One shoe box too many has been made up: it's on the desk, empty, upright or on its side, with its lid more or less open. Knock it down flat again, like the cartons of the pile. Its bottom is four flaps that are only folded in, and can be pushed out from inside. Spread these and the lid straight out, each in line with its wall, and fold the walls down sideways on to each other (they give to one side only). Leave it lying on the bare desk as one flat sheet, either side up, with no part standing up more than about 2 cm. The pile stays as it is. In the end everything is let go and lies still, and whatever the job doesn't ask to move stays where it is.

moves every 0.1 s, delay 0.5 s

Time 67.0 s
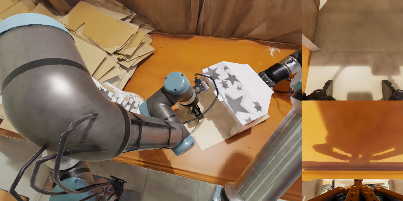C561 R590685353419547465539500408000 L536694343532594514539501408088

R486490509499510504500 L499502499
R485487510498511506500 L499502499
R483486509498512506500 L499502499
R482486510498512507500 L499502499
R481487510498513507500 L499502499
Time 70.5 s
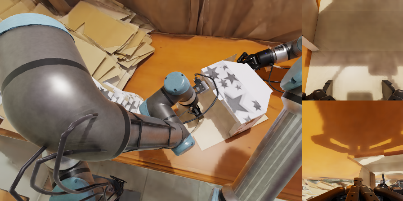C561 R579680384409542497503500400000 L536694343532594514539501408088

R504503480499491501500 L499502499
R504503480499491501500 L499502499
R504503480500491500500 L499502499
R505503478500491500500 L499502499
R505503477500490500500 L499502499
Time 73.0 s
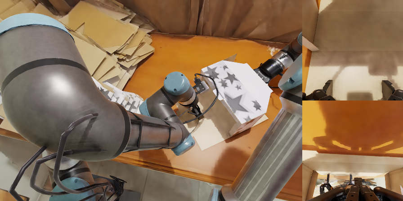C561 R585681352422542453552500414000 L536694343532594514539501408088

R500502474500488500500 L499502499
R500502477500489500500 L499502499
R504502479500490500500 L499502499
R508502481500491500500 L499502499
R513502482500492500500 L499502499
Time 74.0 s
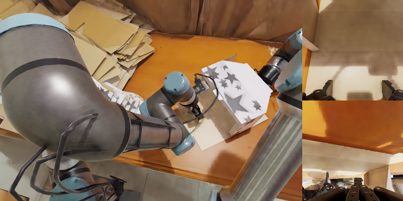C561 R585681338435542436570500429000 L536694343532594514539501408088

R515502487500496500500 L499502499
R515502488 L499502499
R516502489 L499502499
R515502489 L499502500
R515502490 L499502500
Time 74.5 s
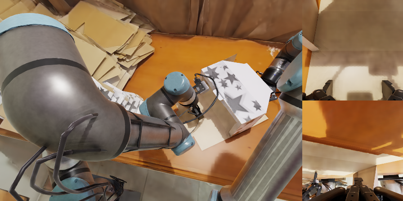C561 R590681333440542432575500434000 L536694343532594514539501408088

R513502491 L499502500
R512502492 L499502500
R511502493 L499502500
R510502494 L499502500
R509502494 L499502500
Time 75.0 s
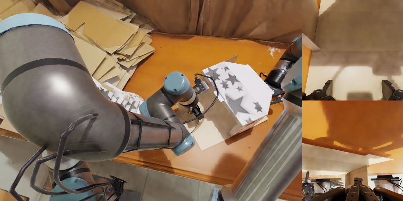C561 R595680330442542430577500436000 L536694343532594514539501408088

R508502495 L499502500
R508502495 L499502500
R507502496 L499502500
R506502496 L499502500
R505502497 L499502500
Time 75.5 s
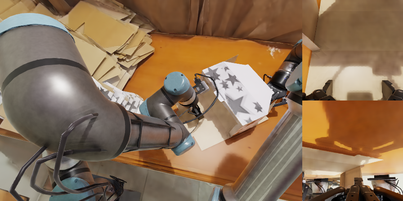C561 R599680328442542430577500436000 L537694343532594514539500408088

R505502497 L499502500
R504502497 L499502500
R504502497 L499502500
R504502497 L499502500
R503502498 L499502500
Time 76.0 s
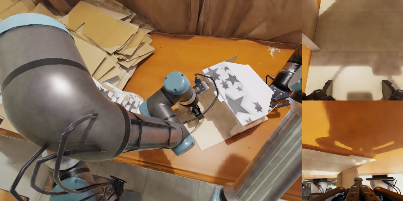C561 R601680327442542430577500436000 L537694343532594514539500408088

R503502498 L499502500
R503502498 L499502500
R503502497 L499502500
R504502497 L499502500
R504502497 L499502500
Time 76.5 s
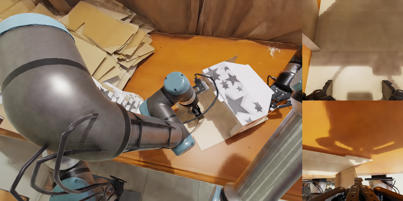C561 R603680326442542430577500436000 L537694343532594514539500408088

R504502497 L499502500
R503502498 L499502500
R502502498 L499502500
R501502499 L499502500
R500502499 L499502500
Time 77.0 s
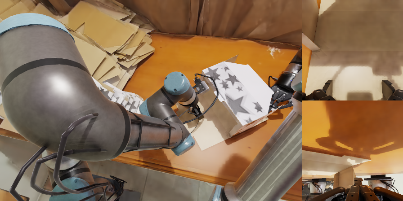C561 R604680325442542430577500436000 L537694343532594514539500408088

R500502500 L499502500
R500502500 L499502500
L499502500
L499502500
L499502500
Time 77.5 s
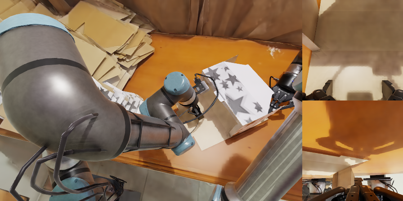C561 R605681325442542430577500436000 L537694343532594514539500408088

L499502500
L499502500
L499502500
L499502500
L499502500
L499502500
L499502500
R504498504501502499500 L499502500
R508496508502504499500 L499502500
R512495512502505498500 L499502500
R515494514503506497500 L499502500
R517493515503507497500 L499502500
R517493516503507496500 L499502500
R518493516504507496500 L499502500
R516494515503506497500 L499502500
R515494511503507497500 L499502500
R513494507504508496500 L499502500
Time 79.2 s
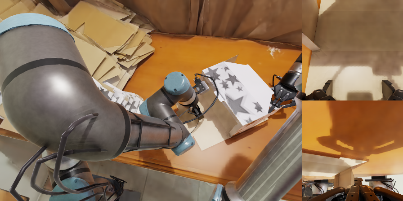C561 R607680327440544433575500433000 L537694343532594514539500408088

R512493499504510495500 L499502500
R511490493505512494500 L499502500
R510489488505514493500 L499502500
R508491489504511494500 L499502499
R507491488504511494500 L499502500
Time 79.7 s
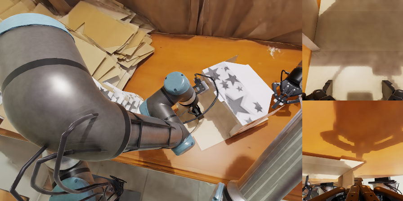C561 R612678331437548439570499428000 L537694343532594514539500408088

R507491486504512494500 L499502500
R508490484505513493500 L499502500
R508490483505513493500 L499502500
R507490483505514492500 L499502500
R507489483505514492500 L499502500
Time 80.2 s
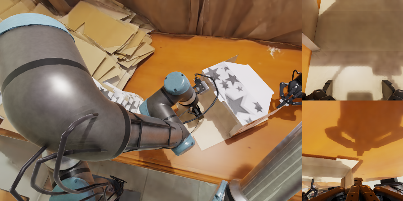C561 R615676329434554448561499421000 L537694343532594514539500408088

R503490483505513492500 L499502500
R501490484504512493500 L499502500
R494490485504510493500 L499502500
R489491486503509493500 L499502499
R489492489503507494500 L499502499
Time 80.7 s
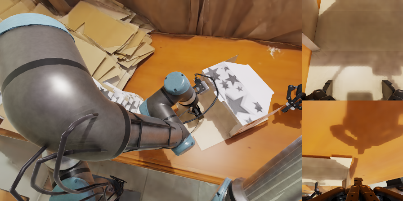C561 R617673324431561460550499413000 L537694343532594514539500408088

R486493490502505494500 L499502500
R484493491502505494500 L499502500
R482493491502504494500 L499502500
R481493491502504494500 L499502500
R479493491502504493500 L499502500
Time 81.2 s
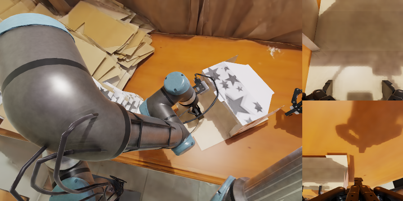C561 R617671320432567470539499408000 L537694343532594514539500408088

R479493491502504493500 L499502499
R479493491503505493500 L499502499
R479493490503505493500 L499502500
R479493490503505493500 L499502500
R478493490502504494500 L499502500
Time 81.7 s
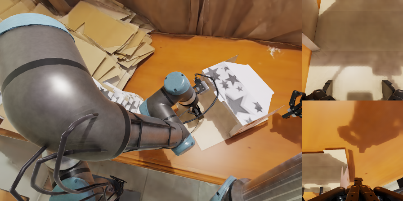C561 R612669317435572475534499406000 L537694343532594514539500408088

R478493490502504494500 L499502500
R478493491502504494500 L499502500
R478493491502504493500 L499502500
R478493491502504493500 L499502499
R479493490502505493500 L499502499
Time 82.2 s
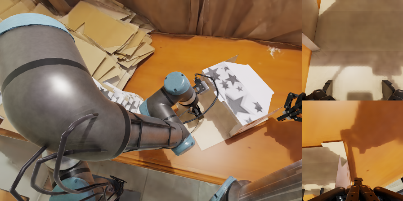C561 R606667314439577480530499405000 L537694343532594514539500408088

R479493490502505493500 L499502499
R478493491502505494500 L499502500
R478493492502504494500 L499502500
R479494493502504495500 L499502500
R479495496502503495500 L499502500
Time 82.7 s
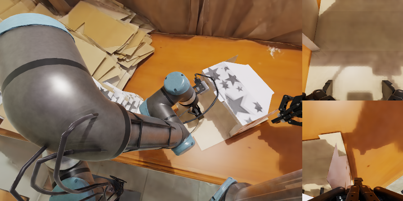C561 R599665311443581484526498403000 L537694343532594514539500408088

R479496498502502496500 L499502500
R479497503501501497500 L499502500
R478498507 L499502499
R482499507 L499502499
R484499511 L499502499
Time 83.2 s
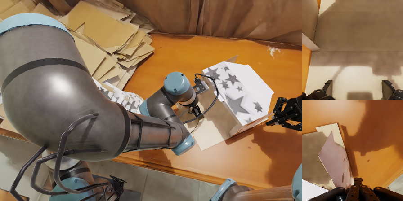C561 R593663308448585488521499402000 L537694343532594514539500408088

R485499514 L499502500
R488499513 L499502500
R490500516 L499502500
R491501518 L499502500
R491501520 L499502500
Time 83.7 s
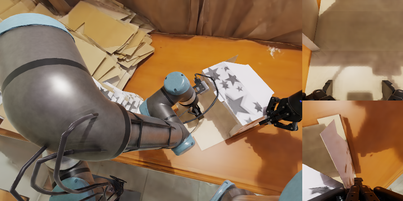C561 R587662309450586489520499402000 L537694343532594514539500408088

R490502522 L499502500
R492501519 L499502499
R492502519 L499502499
R492504519 L499502499
R492505520 L499502500
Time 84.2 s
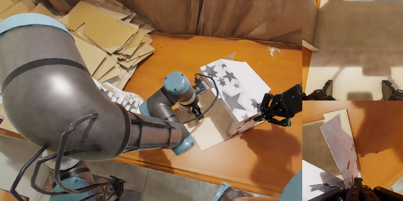C561 R583662313450586489520499402000 L537694343532594514539500408088

R491506521 L499502500
R491507522 L499502500
R491508522 L499502500
R491510521 L499502500
R491511521 L499502500
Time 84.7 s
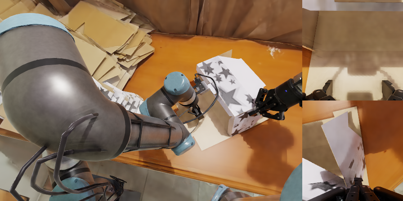C561 R581663319450586489520499402000 L537694343532594514539500408088

R491512520 L499502499
R491512520 L499502499
R492514519 L499502499
R492515518 L499502500
R493516517 L499502500
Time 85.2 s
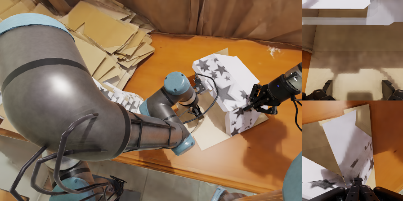C561 R578666325450586489520499402000 L537694343532594514539500408088

R493517517 L499502500
R493517517 L499502500
R494514514 L499502500
R495515513 L499502500
R495517512 L499502499
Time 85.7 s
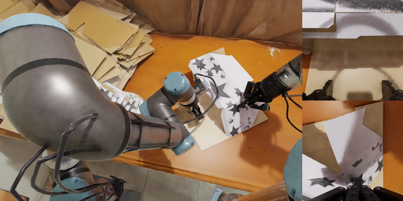C561 R575670330450586489520499402000 L537694343532594514539500408088

R495518512 L499502499
R495519511 L499502499
R495518510 L499502499
R497514508 L499502499
R497513507 L499502499
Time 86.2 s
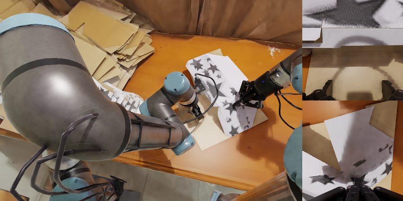C561 R574675335450586489520499402000 L537694343532594514539500408088

R498512506 L499502499
R498512505 L499502499
R498512505 L498502499
R498511504 L498502499
R498511503 L498502499
